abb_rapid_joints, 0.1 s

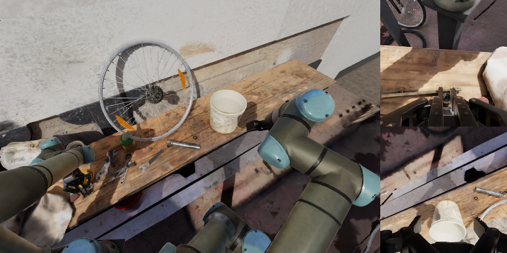R joints 46 -128 110 -95 -71 -40, 370 -357 420, 48 -1 -88, -1 100 -2, 87. L joints 102 -80 125 -109 -101 -18, 290 456 22, -41 -27 -87, -54 84 0, 15. Camera -71 -55 980, 63 -3 -77, -4 -100 1
T_ROB_R: MoveAbsJ [45.9,-127.9,110.2,-95.1,-71.3,-40.4], vmax, fine, tool0;
T_ROB_R: g_MoveTo 87.3;
T_ROB_L: MoveAbsJ [102.2,-79.8,125.5,-108.8,-100.6,-17.6], vmax, fine, tool0;
T_ROB_L: g_MoveTo 14.6;

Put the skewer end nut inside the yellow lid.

T_ROB_L: MoveAbsJ [102.3,-80.8,124.5,-106.8,-100.6,-17.5], vmax, fine, tool0;
T_ROB_L: g_MoveTo 0.0;
